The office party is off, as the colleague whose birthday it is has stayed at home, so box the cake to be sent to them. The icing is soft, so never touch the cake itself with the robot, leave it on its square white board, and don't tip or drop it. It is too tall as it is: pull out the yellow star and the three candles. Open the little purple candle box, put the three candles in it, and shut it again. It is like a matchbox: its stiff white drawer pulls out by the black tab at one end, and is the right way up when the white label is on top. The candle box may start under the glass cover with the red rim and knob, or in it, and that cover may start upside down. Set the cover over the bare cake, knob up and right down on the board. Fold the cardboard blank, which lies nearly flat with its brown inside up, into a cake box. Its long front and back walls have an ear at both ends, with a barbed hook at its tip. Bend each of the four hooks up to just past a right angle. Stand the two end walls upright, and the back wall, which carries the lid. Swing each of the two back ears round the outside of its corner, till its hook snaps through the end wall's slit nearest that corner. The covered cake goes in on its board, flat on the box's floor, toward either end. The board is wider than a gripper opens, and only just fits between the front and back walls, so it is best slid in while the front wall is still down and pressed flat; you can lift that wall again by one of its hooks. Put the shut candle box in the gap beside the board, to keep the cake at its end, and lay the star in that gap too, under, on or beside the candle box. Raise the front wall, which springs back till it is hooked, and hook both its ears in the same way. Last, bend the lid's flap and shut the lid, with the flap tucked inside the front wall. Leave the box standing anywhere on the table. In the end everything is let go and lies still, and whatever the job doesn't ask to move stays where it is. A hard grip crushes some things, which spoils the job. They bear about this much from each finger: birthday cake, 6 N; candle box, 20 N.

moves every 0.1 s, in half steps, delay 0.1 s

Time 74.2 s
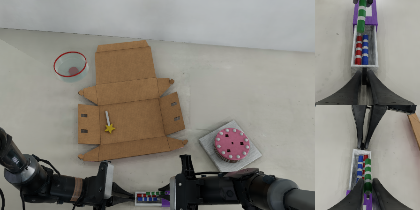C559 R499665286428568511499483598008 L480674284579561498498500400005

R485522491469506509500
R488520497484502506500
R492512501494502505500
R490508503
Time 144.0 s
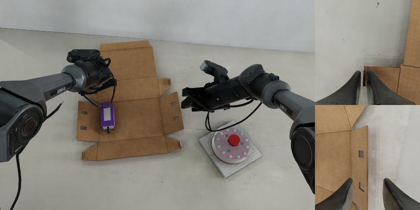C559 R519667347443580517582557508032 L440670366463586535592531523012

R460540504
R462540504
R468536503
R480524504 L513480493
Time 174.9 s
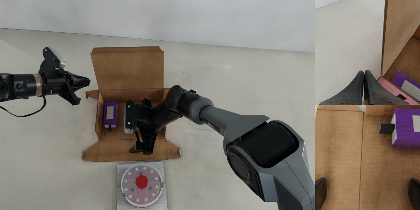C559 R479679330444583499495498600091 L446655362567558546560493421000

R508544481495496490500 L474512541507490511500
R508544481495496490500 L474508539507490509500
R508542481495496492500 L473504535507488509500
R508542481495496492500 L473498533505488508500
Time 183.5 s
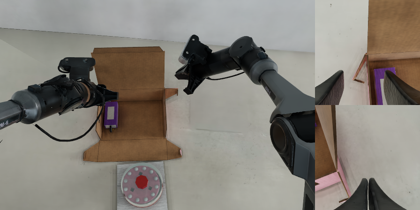C559 R512657370438573529539497592000 L453654350504584553600500493043

R498512502494500503500 L482510502492486503500
R496508500 L482508502492488505500
R496502498 L482506502494490505500
R496498498 L482504502494490503500
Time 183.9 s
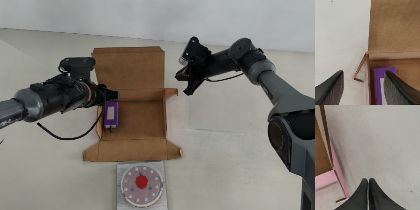C559 R513660371438573528539498592000 L453655350503585552600500496043

R496496496 L482506502494490503500
R496496496 L484504502496492502500
R496496496 L488504501498494502500
R498498498 L494502501
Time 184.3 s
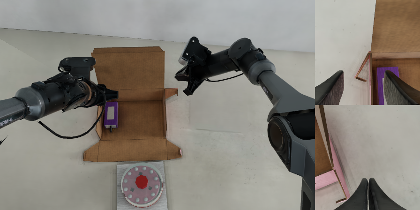C559 R512660371437573527539499592000 L453655350500586550600501498043

L496500500
hold
hold
hold
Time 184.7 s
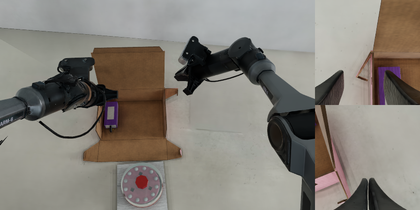C559 R512659371437573527539500592000 L452656350500587550600501500043

L503512508
L506526516500498500500
L506534522
L508532523
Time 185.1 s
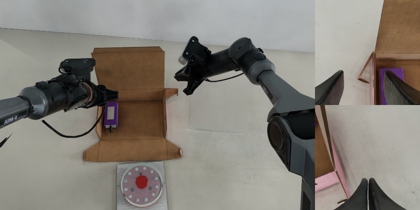C559 R512659371437573527539500592000 L452658351498587549600502501043

L510522519
L508516517
L508514515
L507514513
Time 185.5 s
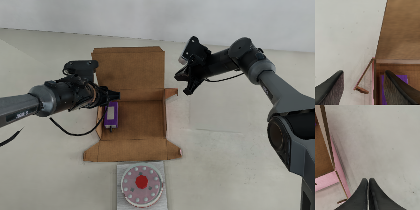C559 R512659371437573527539500592000 L452663353497587549600502501043

L507514513
L507508509
L507502507
L507498505
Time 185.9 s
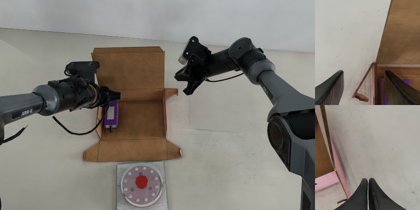C559 R512659371437573527539500592000 L452665355497587549600502501043

L507498505
L506498503
L510500503502502498491
L510500503500500498491
L512500503500500498484
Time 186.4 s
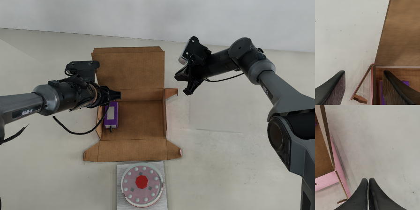C559 R512659371437573527539500592000 L452665355498587550600502501038

L512500501500500498489
L508500497500500500470
L506502495500500500475
L506502495498500500488
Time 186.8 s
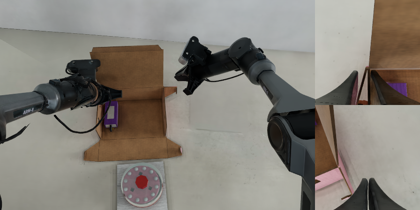C559 R512660371437573527539500592000 L453665356498586550600501502009

L504502496
L504502496
L504502496
L504504496
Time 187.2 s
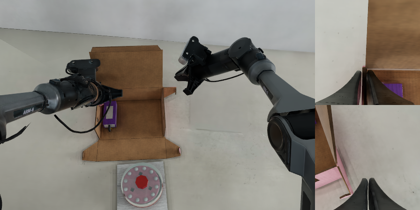C559 R512660371437573527539500592000 L454664356499586550600500502005

L502502496
hold
hold
hold
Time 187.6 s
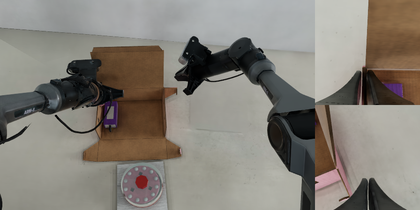C559 R512660371437573527539500592000 L454665356499586550600500502005

R490516497
R482532496
R473546495
R469556491
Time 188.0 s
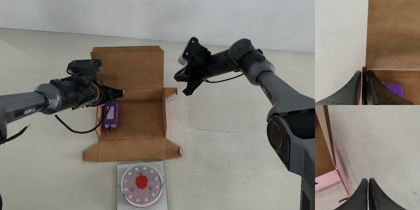C559 R512661371436572527539501592000 L454665356499586550600500502005

R475544490
R483526494
R489512495
R496506498
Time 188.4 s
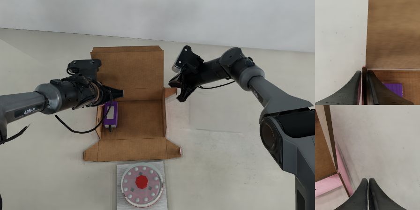C559 R508667369436572526539501592000 L454665356499586550600500502005

R502508482
R507510465
R508506455
R505496453
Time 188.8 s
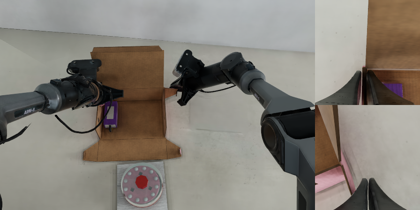C559 R509669367437573526540502592000 L454664356499586550600500502005

R498490456
R490490459
R480490462
R474492464
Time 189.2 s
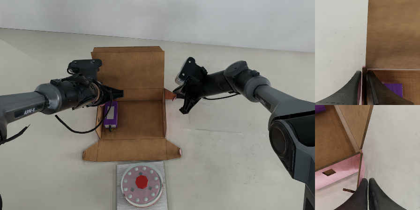C559 R510669361437573527541501591000 L454664356499586550600500501005

R475494472
R480494480
R482494482500494502500
R482494484500494502500
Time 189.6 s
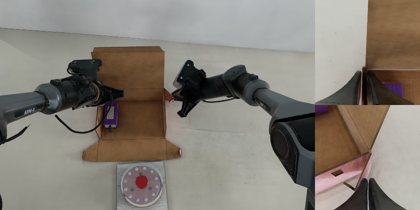C559 R509669359438573529542500591000 L454664356499586550600500501005

R490474485500494502500
R501454488
R507446493498500500514
R512448497498506498507
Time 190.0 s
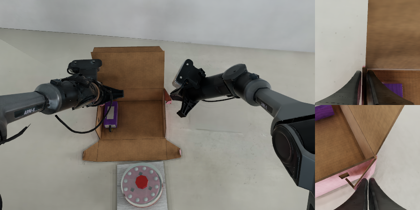C559 R508665357437572528540500591001 L454664356499586550600500501005

R512460503498516496508
R511470507498524496500
R511476507495536494500
R509480507493544493500
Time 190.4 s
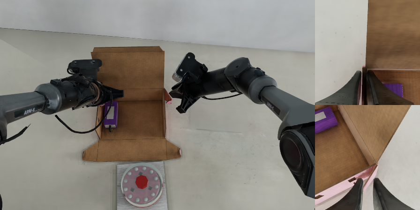C559 R508659356439573530547502588010 L454664356499586550600500501005

R509478509493548493511
R509476509495548492511
R509478509495550492517
R509478509495550492513
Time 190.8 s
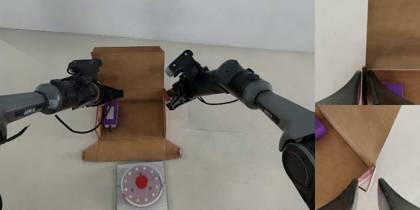C559 R508656355450578539566504575023 L454664356499586550600500501005

R505480508497550492507
R503480506497550492500
R498486504497550492512
R497490506499550494512
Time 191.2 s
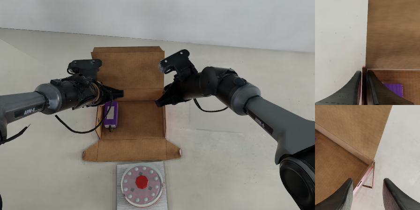C559 R507655353466583545583504555035 L454664356499586550600500501005

R495492513501548494506
R497498512502548496500
R501506512499544494500
R503516512497542494500
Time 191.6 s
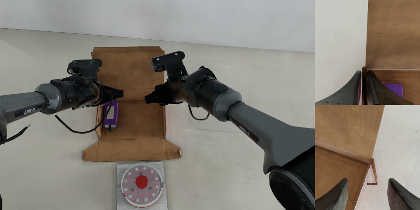C559 R506654352482585550595501532043 L454664356499586550600500501005

R505516514497534494500
R507514513498532496500
R507514513500532496500
R507514513500530496500
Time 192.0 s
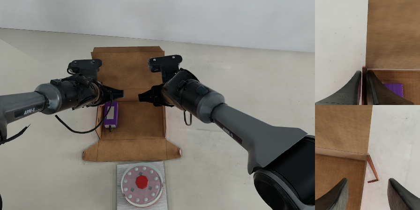C559 R506657352495587550599499513043 L454664356499586550600500501005

R505508514502520496500
R505502514502510498500
R505500514
R504498516
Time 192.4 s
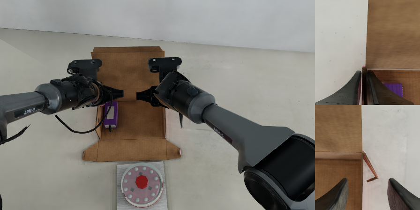C559 R506658351501587549600497503043 L454664356499586550600500501005

R503498514
R503498514
R503500512
R503500508
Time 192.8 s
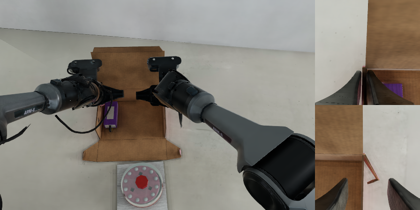C559 R506658352501587549600497503043 L454664356499586550600500501005

R503500506
R502498504
R502498504
hold
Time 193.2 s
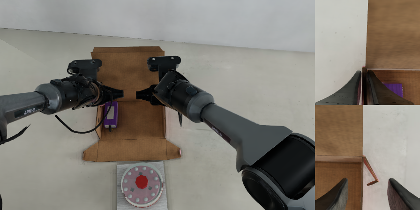C559 R506658353502587550600496503043 L454664356499586550600500501005

hold
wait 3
R499514510
R500526520
R499534526500502500500
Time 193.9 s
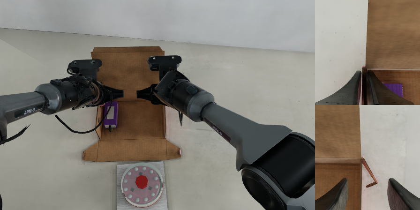C559 R506659354502587550600497502043 L454664356499586550600500501005

R498534524
R498524518
R497518514
R499514512
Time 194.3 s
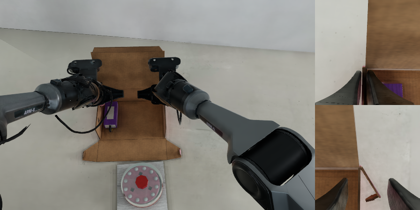C559 R506665357503587549600496501043 L454664356499586550600500501005

R499514512
R499514512
R499510508
R496506504
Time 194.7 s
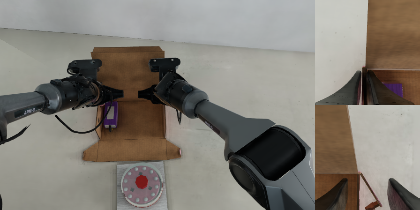C559 R506667359503587549600496501043 L454664356499586550600500501005

R498502502
hold
hold
R494498503502500500490
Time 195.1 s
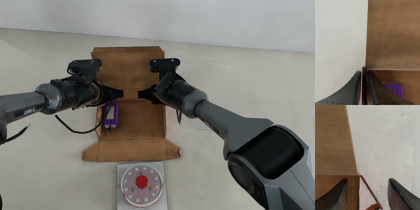C559 R506668359503587549600496501043 L454664356499586550600500501005

R492500501502500500490
R490500499500500500485
R488500497500500500489
R490500497500498500470
